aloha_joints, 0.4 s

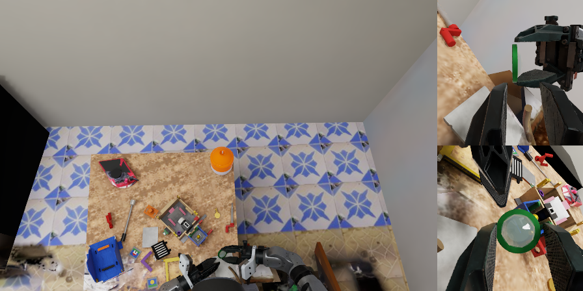R joints -21 -46 45 19 -12 -55 19, 188 -28 78, 12 96 -27, 73 10 67, 33. L joints 13 36 -34 -12 -52 -2 -30, 167 5 80, 52 -85 -10, -58 -44 69, 23. Camera 73 13 1146, 44 -3 -90, -3 -100 2
[0.222, 0.625, -0.597, -0.207, -0.910, -0.031, -0.520, 0.27, -0.372, -0.807, 0.791, 0.328, -0.204, -0.964, 0.331, 0.40]

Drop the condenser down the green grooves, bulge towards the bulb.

[0.226, 0.636, -0.584, -0.214, -0.920, -0.030, -0.511, 0.28, -0.372, -0.807, 0.791, 0.328, -0.204, -0.964, 0.331, 0.00]
